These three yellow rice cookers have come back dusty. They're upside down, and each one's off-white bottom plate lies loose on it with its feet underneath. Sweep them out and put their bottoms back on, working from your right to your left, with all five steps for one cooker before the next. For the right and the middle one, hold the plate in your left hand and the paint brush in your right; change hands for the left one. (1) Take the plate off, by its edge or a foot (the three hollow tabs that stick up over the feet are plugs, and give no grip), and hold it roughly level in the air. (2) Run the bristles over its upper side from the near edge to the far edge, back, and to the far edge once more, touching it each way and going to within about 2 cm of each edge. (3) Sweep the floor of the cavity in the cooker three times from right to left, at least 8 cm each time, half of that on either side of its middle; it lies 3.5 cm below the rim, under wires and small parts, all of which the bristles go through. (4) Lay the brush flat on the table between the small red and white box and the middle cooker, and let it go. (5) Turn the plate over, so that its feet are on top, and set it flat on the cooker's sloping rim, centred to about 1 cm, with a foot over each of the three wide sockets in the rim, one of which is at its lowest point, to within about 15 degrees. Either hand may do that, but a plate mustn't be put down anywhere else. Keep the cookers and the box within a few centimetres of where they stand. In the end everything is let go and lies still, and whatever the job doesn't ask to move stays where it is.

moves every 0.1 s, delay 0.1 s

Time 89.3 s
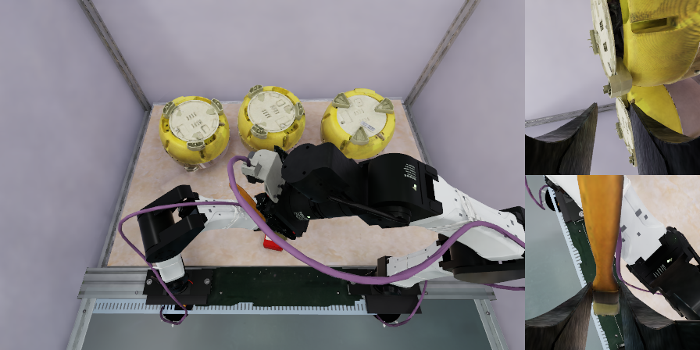C561 R501624294428567517534513593024 L510660361504511599484598489030

L495505513500497502500
L495505512500498502500
L495504509
L495502506
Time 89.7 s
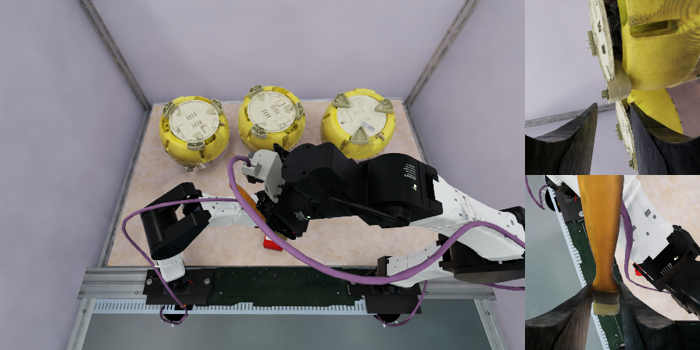C561 R501624294428567517534513593024 L510661364503511599483598489030

L495502504
L495503504499497501500
L495503504499497502500
L495503504499497502500
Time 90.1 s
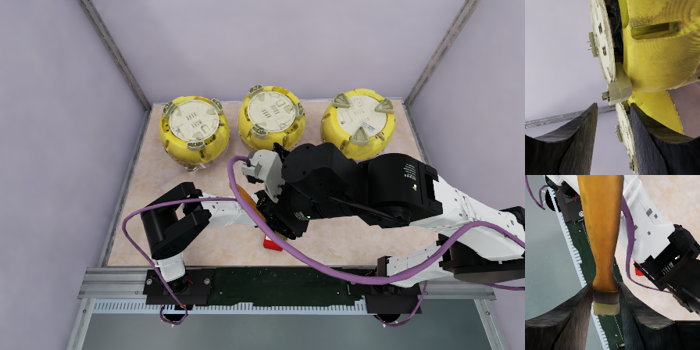C561 R501624294428567517534513593024 L510660364504511599484598490030

L494504503499497502500
L495505502499498502500
L497504501
L498503500
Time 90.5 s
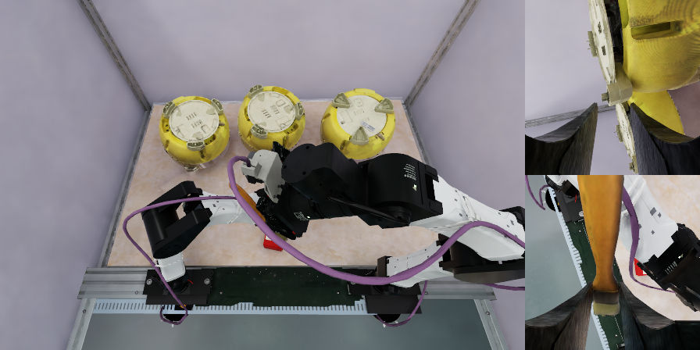C561 R501624294428567517534513593024 L510661365503511599483598489030

L498502499
L498500499
hold
hold
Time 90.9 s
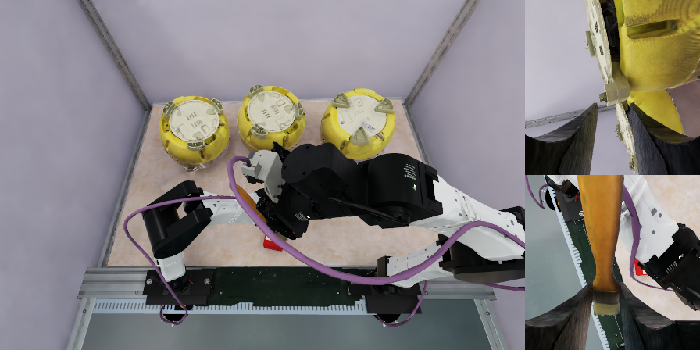C561 R501625294428567517534513593024 L509661365502512599482598489030

hold
hold
hold
L498498501500500498500
L496497503501500497500
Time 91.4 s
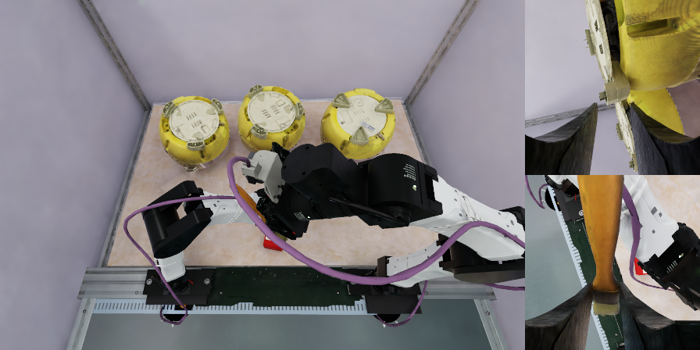C561 R501625294428567517534513593024 L509661365501512599482598489030

L494496505501500496500
L493496506501500496500
L497496507501500497500
L501497507
